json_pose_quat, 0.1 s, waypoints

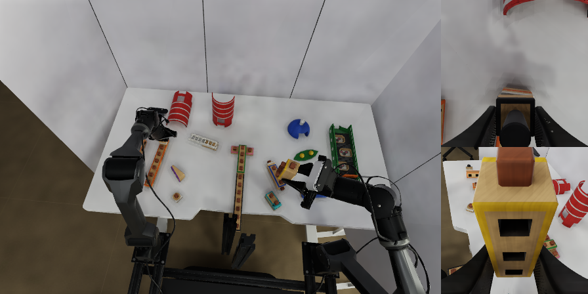R 152 -120 332, 40 79 -47, 91 -36 18, 31. L 407 327 53, 24 -1 -97, -3 -100 0, 30. Camera -149 49 993, 49 3 -87, 7 -100 1
{"right": {"position": [0.152, -0.120, 0.332], "rotation": [0.224, -0.682, -0.518, -0.465], "gripper": 0.031}, "left": {"position": [0.407, 0.327, 0.053], "rotation": [0.003, 0.992, -0.013, 0.123], "gripper": 0.030}}

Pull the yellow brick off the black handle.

{"right": {"position": [0.160, -0.112, 0.326], "gripper": 0.000}, "left": {"position": [0.407, 0.327, 0.051], "rotation": [0.003, 0.991, -0.013, 0.136], "gripper": 0.055}}
